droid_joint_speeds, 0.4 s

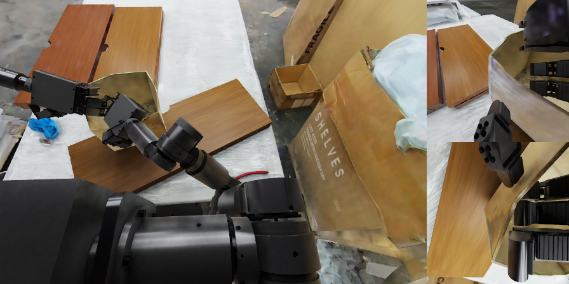R joints -86 101 -161 132 149 73 -7, 355 -57 219, 11 -18 -98, -96 -26 -6, 0, tips -62 -83 121, -60 -94 119, -31 -90 89, -6 -90 62. L joints -138 -71 -60 77 -101 -84 -71, 448 113 239, 53 13 -84, 16 -98 -5, 49, tips -58 81 129, -65 136 125, -43 162 129, -11 105 33. Camera 27 -297 758, 44 -4 -90, -4 -100 2

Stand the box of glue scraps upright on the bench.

[0.00, 0.00, 0.00, 0.00, 0.00, 0.00, 0.00, 1.00, 0.000, 0.000, 0.000, 0.000, 0.000, 0.000, 0.000, 0.000, 0.000, 0.000, 0.000, 0.000, 0.05, 0.02, -0.01, 0.02, 0.00, 0.01, 0.03, 0.60, 0.000, 0.000, 0.000, 0.000, 0.000, 0.000, 0.000, 0.000, 0.000, 0.000, 0.000, 0.000]
